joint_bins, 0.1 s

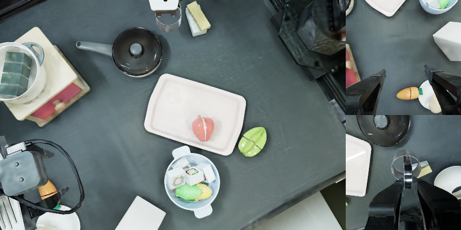R joints -29 4 7 0 77 1, 174 -139 175, 1 1 -100, 88 -47 0, 11. L joints -6 -35 49 2 43 -3, -21 193 178, -4 -53 -84, -100 9 0, 59. Camera -113 7 723, 15 -8 -98, -48 -88 0

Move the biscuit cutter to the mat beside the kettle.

120 129 127 128 128 120 0 128 128 128 128 128 128 255
